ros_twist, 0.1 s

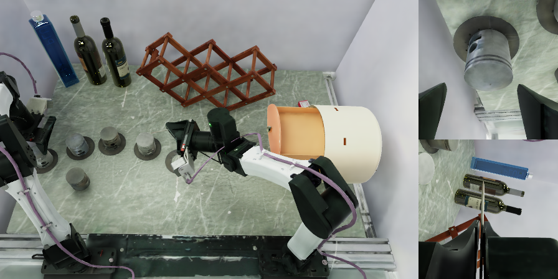R 333 63 206, 21 94 -27, 0 28 96, 2. L 330 510 81, -1 0 -100, -16 -99 0, 82. Camera -150 -23 944, 52 -3 -85, 0 -100 4

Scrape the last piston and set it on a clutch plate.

right_twist: {linear: {x: 0.000, y: 0.000, z: 0.000}, angular: {x: 0.00, y: 0.00, z: 0.00}}
right_gripper: {position: 0.000}
left_twist: {linear: {x: -0.049, y: -0.081, z: 0.004}, angular: {x: 0.03, y: -0.05, z: -0.88}}
left_gripper: {position: 0.082}
